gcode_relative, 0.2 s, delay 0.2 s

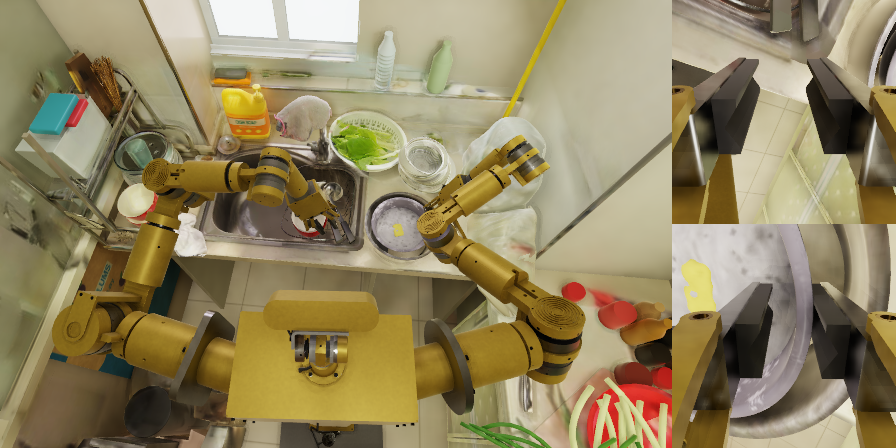R 439 -291 283, -7 38 -92, 16 -91 -39, 21. L 368 15 370, 9 -26 -96, 33 -90 28, 28. Camera -154 -27 1359, 47 2 -88, 3 -100 -1

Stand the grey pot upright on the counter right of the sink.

T1 G91 G1 X-0.4 Y-2.9 Z7.5 A0.0 B0.1 C0.0 S23.3
T2 G91 G1 X0.0 Y0.0 Z0.0 A0.0 B0.0 C0.0 S29.5
